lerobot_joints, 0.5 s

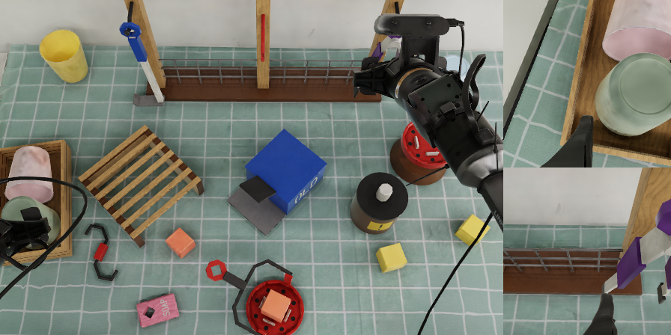R joints 18 95 -80 -23 35 31, 463 -196 205, 72 -1 -70, 0 -100 1, 66. L joints 19 55 -33 1 37 -3, 231 376 127, 54 19 -82, 33 -94 0, 76. Camera -4 -1 862, 41 2 -91, 2 -100 -2
{"right_j1.pos": 18.2, "right_j2.pos": 95.3, "right_j3.pos": -79.7, "right_j4.pos": -22.5, "right_j5.pos": 35.0, "right_j6.pos": 30.6, "right_grip.pos": 65, "left_j1.pos": 18.5, "left_j2.pos": 54.9, "left_j3.pos": -32.7, "left_j4.pos": 1.5, "left_j5.pos": 36.8, "left_j6.pos": -3.4, "left_grip.pos": 75}

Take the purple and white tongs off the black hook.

{"right_j1.pos": 17.1, "right_j2.pos": 98.6, "right_j3.pos": -80.7, "right_j4.pos": -22.4, "right_j5.pos": 32.5, "right_j6.pos": 30.1, "right_grip.pos": 65, "left_j1.pos": 18.5, "left_j2.pos": 54.9, "left_j3.pos": -32.8, "left_j4.pos": 1.5, "left_j5.pos": 36.8, "left_j6.pos": -3.4, "left_grip.pos": 75}
